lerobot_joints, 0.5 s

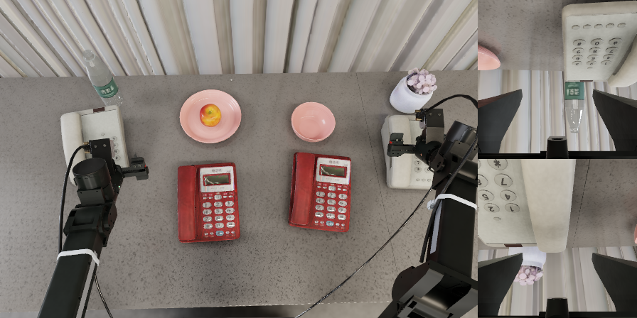R joints -24 126 115 -36 -18 -17, 559 -435 126, 71 2 -71, -2 100 1, 84. L joints 7 94 65 -9 -1 -1, 463 322 125, 79 14 -60, -18 98 0, 84. Camera 152 5 892, 39 1 -92, 4 -100 1
{"right_j1.pos": -24.1, "right_j2.pos": 126.0, "right_j3.pos": 115.5, "right_j4.pos": -36.3, "right_j5.pos": -18.4, "right_j6.pos": -17.4, "right_grip.pos": 100, "left_j1.pos": 7.0, "left_j2.pos": 93.7, "left_j3.pos": 65.1, "left_j4.pos": -9.4, "left_j5.pos": -0.5, "left_j6.pos": -1.2, "left_grip.pos": 100}

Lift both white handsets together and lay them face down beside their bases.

{"right_j1.pos": -24.4, "right_j2.pos": 131.3, "right_j3.pos": 124.1, "right_j4.pos": -41.9, "right_j5.pos": -18.1, "right_j6.pos": -17.7, "right_grip.pos": 100, "left_j1.pos": 7.0, "left_j2.pos": 96.1, "left_j3.pos": 68.7, "left_j4.pos": -11.7, "left_j5.pos": -1.2, "left_j6.pos": -1.5, "left_grip.pos": 100}
